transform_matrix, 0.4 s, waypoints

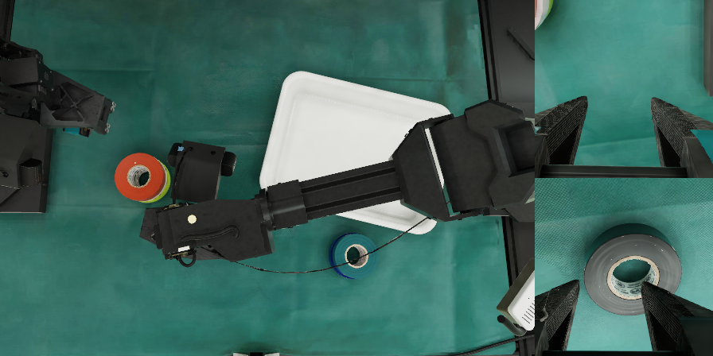R -125 79 33, 1 -3 -100, -17 -98 3, 41. L 40 270 97, 0 0 -100, 19 98 0, 42. Camera -137 3 676, 16 -3 -99, 1 -100 3
right matrix: 0.985 -0.173 0.008 -0.125 -0.173 -0.984 -0.033 0.079 0.013 0.031 -0.999 0.033; gripper: 0.041
left matrix: -0.982 0.191 0.003 0.040 0.191 0.982 0.000 0.270 -0.003 0.001 -1.000 0.097; gripper: 0.042

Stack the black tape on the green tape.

right matrix: 0.985 -0.171 0.000 -0.121 -0.171 -0.985 -0.004 0.085 0.001 0.004 -1.000 0.042; gripper: 0.043
left matrix: -0.981 0.192 0.002 0.040 0.192 0.981 0.001 0.270 -0.002 0.001 -1.000 0.098; gripper: 0.043
